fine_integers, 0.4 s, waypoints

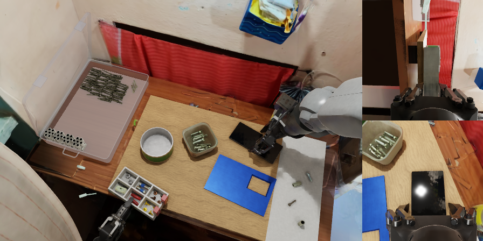R 467 -316 44, 26 21 -94, 63 -78 0, 84. L 380 101 48, 68 -74 0, 1 0 100, 30. Camera 123 27 896, 49 -14 -86, -27 -96 0
46712,-31586,4446,-28136,-9999,-4913,8385,37990,10120,4848,14947,5863,5779,2980

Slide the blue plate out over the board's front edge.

46548,-31559,7192,-28120,-9972,-4756,8910,37976,10108,4846,14934,5852,5800,0
